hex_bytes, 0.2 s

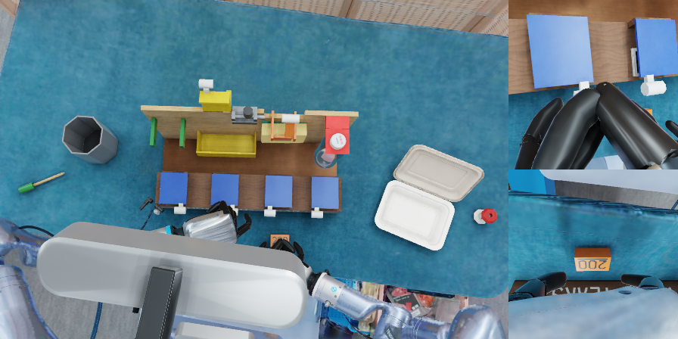R 63 1059 2, 0 89 45, -100 -1 1, 63, tips -20 84 129, -34 132 146, -35 76 91, -47 74 74, -60 69 60. L -52 995 72, 33 88 33, 94 -30 -13, 59, tips 12 87 130, 30 131 150, 31 83 91, 43 85 73, 56 79 58. Camera 1107, 0 98 17, 100 0 0

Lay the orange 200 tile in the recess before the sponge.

8028067FB8008008005528008008008008008008008008008008008008008008007707FF84D7AD8467F75EE800800800800800800800800800800800800800800800
